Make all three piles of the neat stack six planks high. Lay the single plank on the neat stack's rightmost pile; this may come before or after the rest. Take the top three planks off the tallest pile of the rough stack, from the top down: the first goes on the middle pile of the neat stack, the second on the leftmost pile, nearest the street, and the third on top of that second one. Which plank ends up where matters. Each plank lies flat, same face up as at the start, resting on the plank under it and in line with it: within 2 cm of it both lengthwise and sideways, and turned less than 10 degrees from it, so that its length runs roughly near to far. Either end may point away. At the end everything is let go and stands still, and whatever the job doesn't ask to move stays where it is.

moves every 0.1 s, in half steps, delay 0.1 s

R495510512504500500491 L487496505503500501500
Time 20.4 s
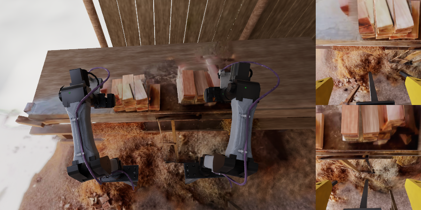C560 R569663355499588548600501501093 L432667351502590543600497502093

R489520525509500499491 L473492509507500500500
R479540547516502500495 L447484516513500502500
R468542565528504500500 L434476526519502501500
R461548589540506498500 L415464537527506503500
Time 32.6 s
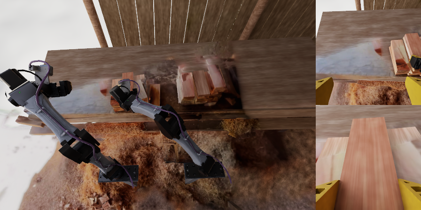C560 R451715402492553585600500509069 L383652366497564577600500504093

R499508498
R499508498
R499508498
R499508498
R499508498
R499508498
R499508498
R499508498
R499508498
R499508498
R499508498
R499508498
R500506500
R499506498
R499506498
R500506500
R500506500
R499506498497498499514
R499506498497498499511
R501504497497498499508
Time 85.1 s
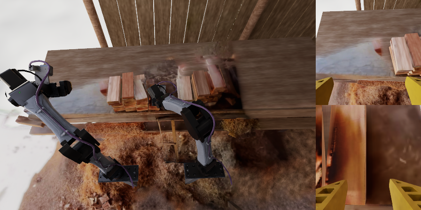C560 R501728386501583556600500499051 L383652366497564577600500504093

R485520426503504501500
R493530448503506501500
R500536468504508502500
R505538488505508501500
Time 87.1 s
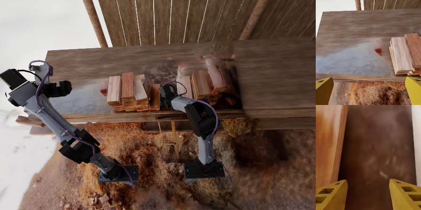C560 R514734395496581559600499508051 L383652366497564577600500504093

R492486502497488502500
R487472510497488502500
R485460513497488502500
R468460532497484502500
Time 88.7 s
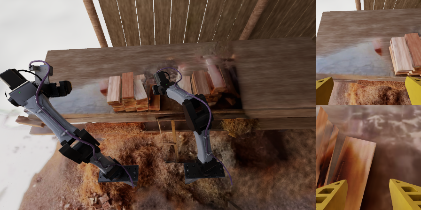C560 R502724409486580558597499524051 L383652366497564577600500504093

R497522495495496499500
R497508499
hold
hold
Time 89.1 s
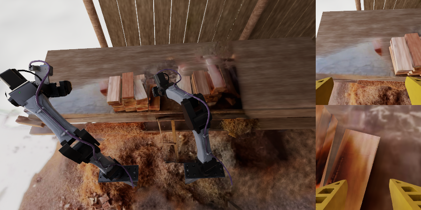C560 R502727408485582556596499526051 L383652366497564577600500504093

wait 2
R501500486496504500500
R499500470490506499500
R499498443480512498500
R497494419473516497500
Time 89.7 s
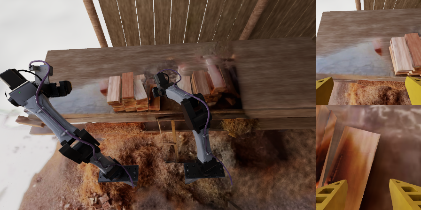C560 R502729406487584552597499526051 L383652366497564577600500504093

R495486399468520497500
R497474391468524497500
R503462392468526497500
R505458393468528497500
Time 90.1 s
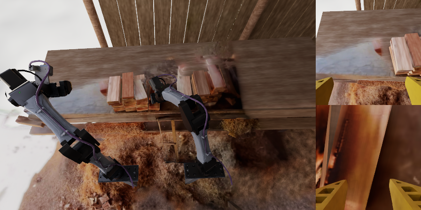C560 R499732391492593536598500520051 L383652366497564577600500504093

R509468403470528496500
R509478412470528496500
R507504432481522499500
R507528448491516501500
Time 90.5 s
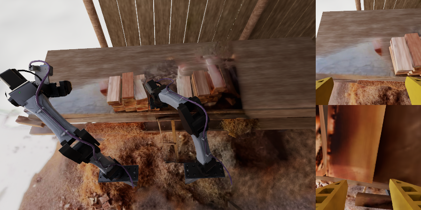C560 R499732379498597523599499511051 L383652366497564577600500504093

R508538466497512502500
R508538477498510501500
R498514497505508504500
R497508499505508504500
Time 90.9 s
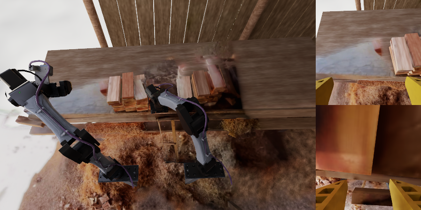C560 R500737376499598521600499509051 L383652366497564577600500504093

R502508492501506502500
R506510487500506500500
R507510484497506499500
R507510484497506499500
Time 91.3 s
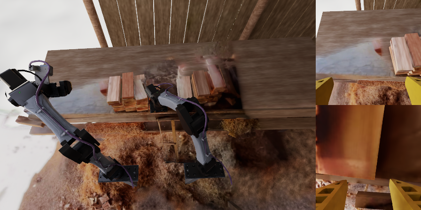C560 R499738376498598522600500508051 L383652366497564577600500504093

R505504488
R501498495
R501494497
R498492501
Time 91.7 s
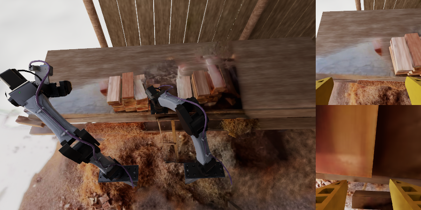C560 R500739375499598520600500506051 L383652366497564577600500504093

R500492500
R498492501
R498492501
R499490503
R499490503
R499492503
R499492503
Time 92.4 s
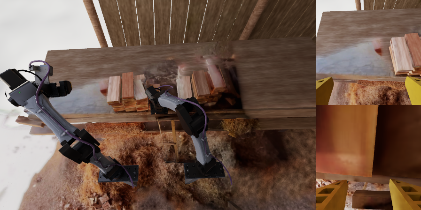C560 R500739375499598521600500506051 L383652366497564577600500504093

R501494502
R500498500
hold
hold
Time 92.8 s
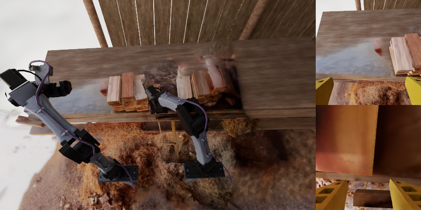C560 R500738375499598521600500506051 L383652366497564577600500504093

hold
R500502504
R498502508
R497502515502498499500
R498502520502496499500
R502502531502492499500
R506502538503488501500
R513506543502482499500
R525512548501480497500
R526514554501478497500
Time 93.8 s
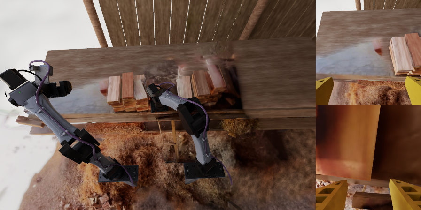C560 R501736379496597523599501512051 L383652366497564577600500504093

R527518556502476496500
R530522557501476497500
R530530552500474496500
R527530551498472497500
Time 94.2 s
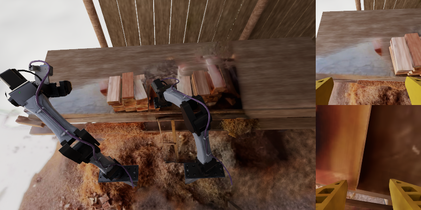C560 R506735386495597525598500520051 L383652366497564577600500504093

R525528552499472498500
R525528552499474498500
R526530550499476498500
R520530544499478498500
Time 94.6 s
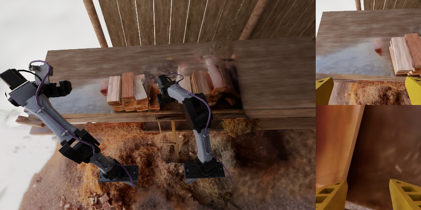C560 R511735393492596526595500530051 L383652366497564577600500504093

R517530538497480499500
R513530531497482499500
R511532528497484499500
R508532518495488499500
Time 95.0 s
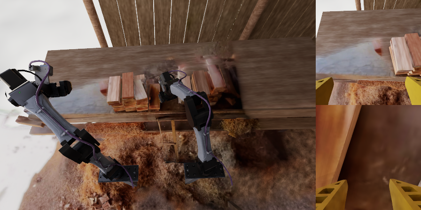C560 R514734397490596527593499536051 L383652366497564577600500504093

R504532514495492499500
R502532511495494499500
R502532508495496499500
R502532508495496499500
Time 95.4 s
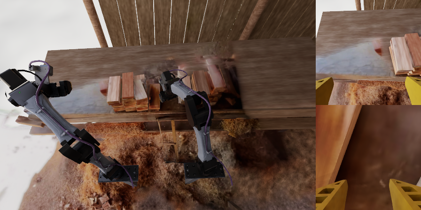C560 R514734398490596527592499538051 L383652366497564577600500504093

R502534508493496500500
R503530505495498499500
R505518501
R503506501
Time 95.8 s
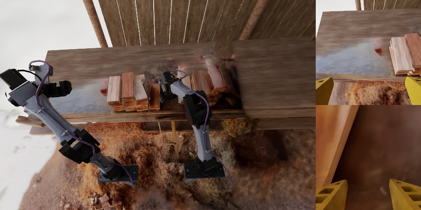C560 R514739399490596524592499540051 L383652366497564577600500504093

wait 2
R500500500
R500502500
R500508500
R500512500
R500514500
R500516500
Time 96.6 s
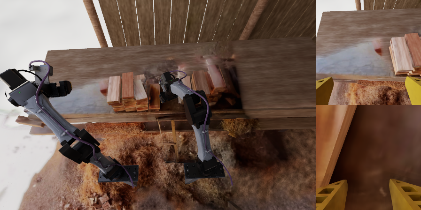C560 R514739399490597524592499540051 L383652366497564577600500504093

R500514500
R500514500
R499514498
R501514497
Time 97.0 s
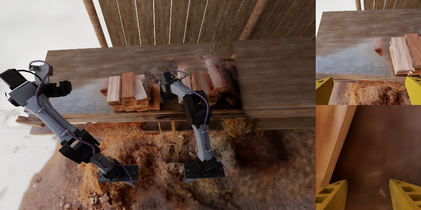C560 R514739399490596525592499540051 L383652366497564577600500504093

R501514497
R501514497
R501514495
R502514492
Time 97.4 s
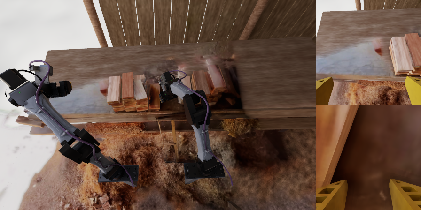C560 R514739400490596526592499540051 L383652366497564577600500504093

R504514491
R503514489
R505514488
R505514488
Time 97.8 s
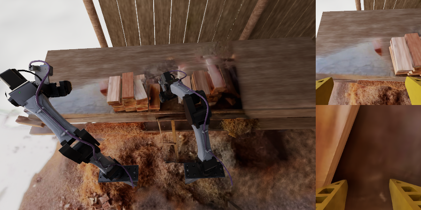C560 R513739401489596527592499540051 L383652366497564577600500504093

R504496486
R505480485495500499500
R502450480495500499500
R502420476
R485410453492502498500
R466402437492504498500
R447402427495508499500
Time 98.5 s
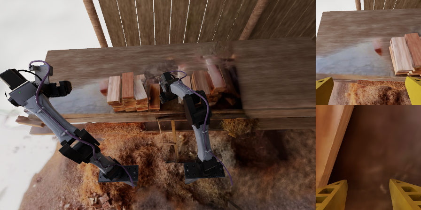C560 R514738395492598520592500539051 L383652366497564577600500504093

R431408424497510499500
R434424421494514497500
R444440419491518496500
R466470437495516496500
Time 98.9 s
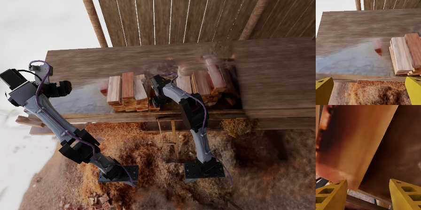C560 R501734383492599513592502539051 L383652366497564577600500504093

R478494457501514497500
R494502478505512497500
R495494503512510500500
R492478518515508503500
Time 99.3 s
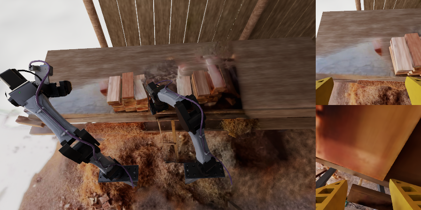C560 R499740375495600507594502535051 L383652366497564577600500504093

R492474518514506501500
R493474516513504502500
R493474516513504502500
R495474515512502500500
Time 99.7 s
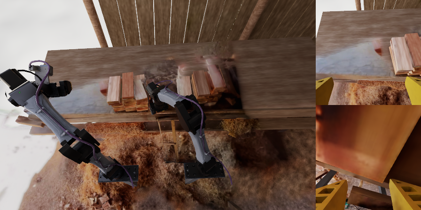C560 R499740375495600508594502534051 L383652366497564577600500504093

R495474515512502500500
R495474515512502500500
R495474515512502500500
R495474512512502500500
R499476505509502499500
R499476503506502499500
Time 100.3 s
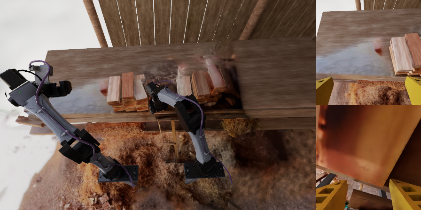C560 R498740377495599511594501534051 L383652366497564577600500504093

R499476503
R499478503
R501486502
R500492500
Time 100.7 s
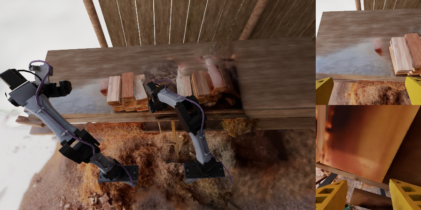C560 R498737378495599514594500533051 L383652366497564577600500504093

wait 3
R499500505
R497502511
R497504511
R500508516
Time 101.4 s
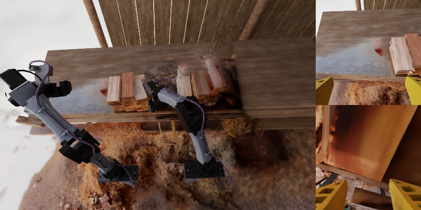C560 R497735379494599516594500533051 L383652366497564577600500504093

R506514515
R507516517497500499500
R508522514
R513528515496496498500
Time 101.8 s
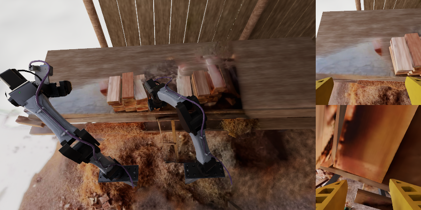C560 R496733380493598517594501533051 L383652366497564577600500504093

R516528521496496498500
R517530522496494498500
R516530523496492498500
R515534522495490496500
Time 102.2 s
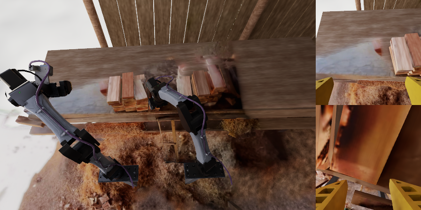C560 R498732383493598519594501533051 L383652366497564577600500504093

R515536519494490497500
R517540518494490497500
R518542515494490497500
R516542516492490498500
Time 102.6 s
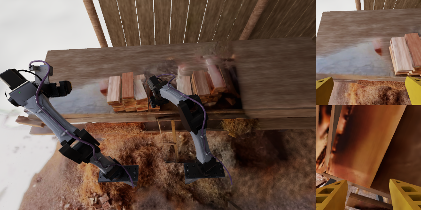C560 R500732385493598520594500535051 L383652366497564577600500504093

R514542517492488498500
R514542517492488498500
R514540517492488498500
R513540515492488498500
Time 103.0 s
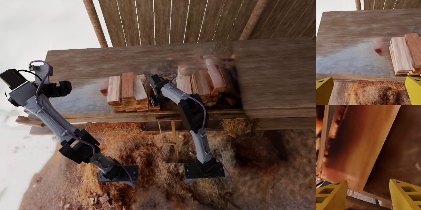C560 R502732388493598521593499538051 L383652366497564577600500504093

R511540512492490498500
R512542509490490499500
R513542511490490499500
R514542513491490501500
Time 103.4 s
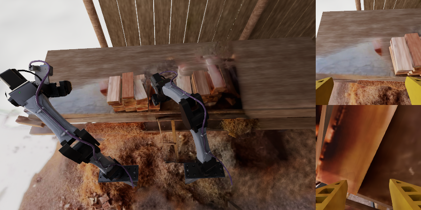C560 R503732390493597522592498540051 L383652366497564577600500504093

R517542513491490501500
R515542514491488501500
R509542511491490501500
R506542510491488501500
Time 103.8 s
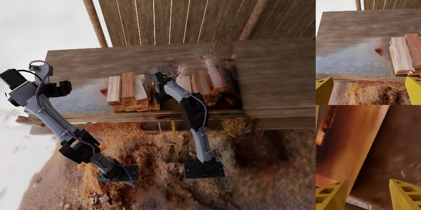C560 R506731393493597522591497541051 L383652366497564577600500504093

R508542509489488502500
R510542513489488502500
R512544514489490502500
R511544512489488502500
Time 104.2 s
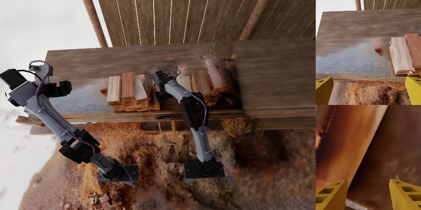C560 R507731395493597523590496543051 L383652366497564577600500504093

R507544505489490502500
R506544506489488504500
R507544508489488504500
R509544511489488504500
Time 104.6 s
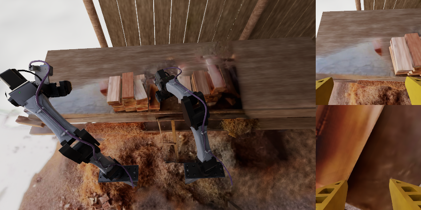C560 R508731397492597523589496546051 L383652366497564577600500504093

R511544512490488503500
R509544508490488503500
R508544509490488503500
R507544512490488503500
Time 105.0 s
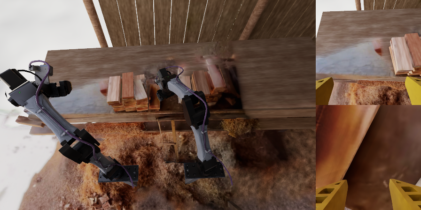C560 R511731399492597524588496548051 L383652366497564577600500504093

R508544514489490504500
R510544510489490504500
R508546507489490504500
R504546500489492504500
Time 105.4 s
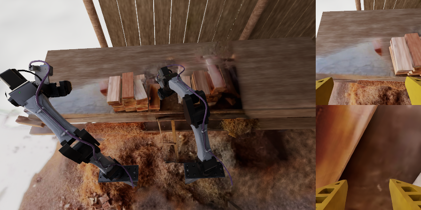C560 R512731402492597524587495549051 L383652366497564577600500504093

R499546498489492504500
R496546498489492504500
R496546498489492504500
R496544498489494504500
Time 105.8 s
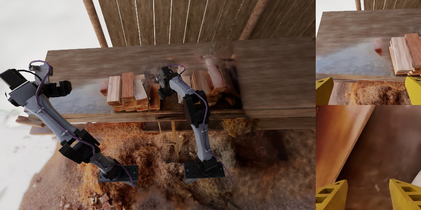C560 R512731402491597524587495550051 L383652366497564577600500504093

R498544497489494504500
R500540496490494503500
R500526496492496502500
R499508498
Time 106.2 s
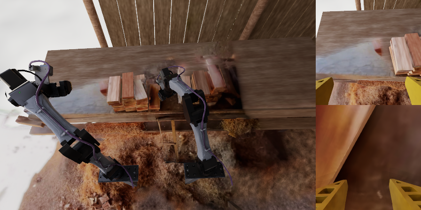C560 R513737401490598519585499552051 L383652366497564577600500504093

hold
hold
hold
hold
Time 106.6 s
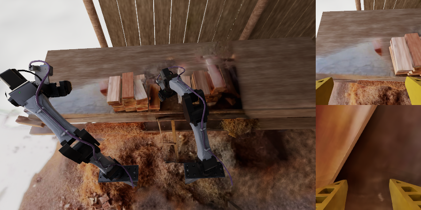C560 R512737401489598518585500553051 L383652366497564577600500504093

hold
R502482499
R501466497
R493444483502504499500
R487430469
R474436446499514498500
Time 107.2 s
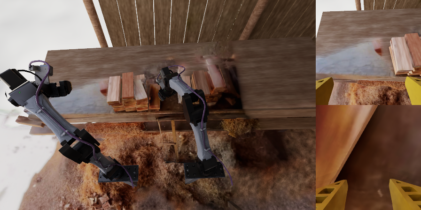C560 R512735400490598516585500553051 L383652366497564577600500504093

R460434431499526498500
R448448414499532498500
R449466403497536495500
R462484409496540493500
